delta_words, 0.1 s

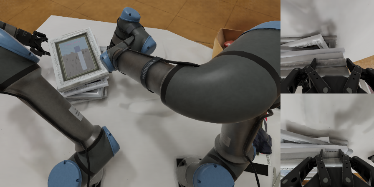R -178 625 445, -46 87 -19, 38 0 -93, 50. L -533 634 587, 66 74 11, -17 0 99, 88. Camera 754, 0 91 42, 100 0 0

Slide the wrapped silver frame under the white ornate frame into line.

R left 2 up 2 near 7 cw 1 L right 3 down 1 away 1 cw 1 close 1
